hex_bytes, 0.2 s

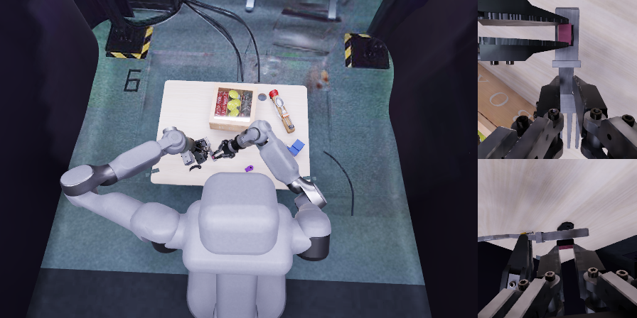R -118 1293 423, -71 69 -15, 46 29 -84, 15. L -140 1295 458, 40 89 20, -84 45 -30, 13. Camera 1374, 0 95 30, 100 0 0

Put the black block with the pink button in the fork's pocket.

7F77F97F483B96771AFFF800800800800800800FFF
